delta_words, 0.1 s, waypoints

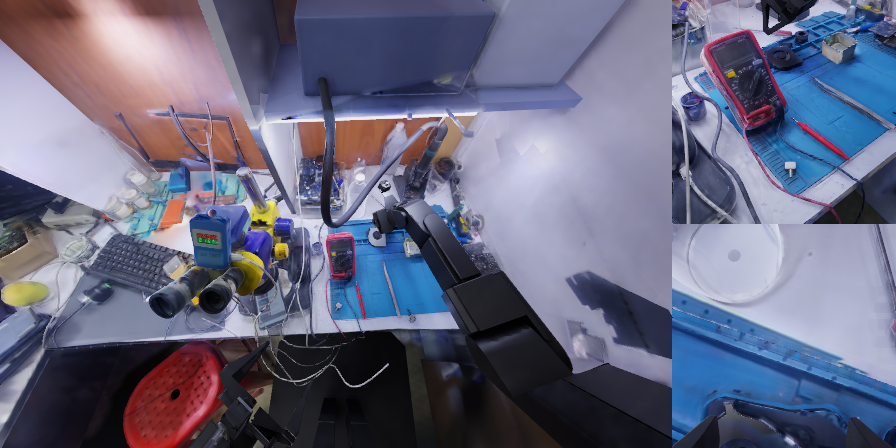R 145 583 362, -24 86 44, 90 3 44, 51. L -91 452 -25, 52 32 79, 83 0 -55, 100. Base. Camera 654, 0 86 51, 100 0 0

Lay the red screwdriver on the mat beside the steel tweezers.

R right 5 away 6 tipaway 1 ccw 5 close 6 L up 1 away 1 tipaway 0 close 1 B500500500
